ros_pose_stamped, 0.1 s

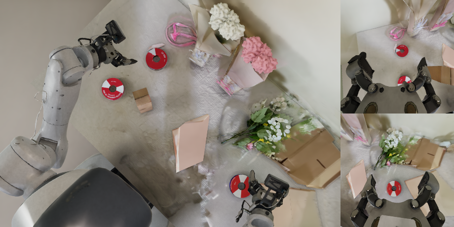R 453 -330 203, 78 24 -58, 28 -96 -2, 121. L 462 354 236, 79 -19 -58, -26 -96 -4, 121. Camera 276 -26 1368, 10 9 -99, 67 -74 0
right_pose: {position: {x: 0.4525, y: -0.3300, z: 0.2028}, orientation: {x: -0.881, y: -0.119, z: -0.452, w: 0.074}}
right_gripper: {position: 0.1206}
left_pose: {position: {x: 0.4622, y: 0.3539, z: 0.2355}, orientation: {x: 0.880, y: -0.126, z: 0.456, w: 0.043}}
left_gripper: {position: 0.1206}

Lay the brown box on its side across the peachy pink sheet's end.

left_pose: {position: {x: 0.4578, y: 0.3503, z: 0.2357}, orientation: {x: 0.876, y: -0.135, z: 0.460, w: 0.052}}
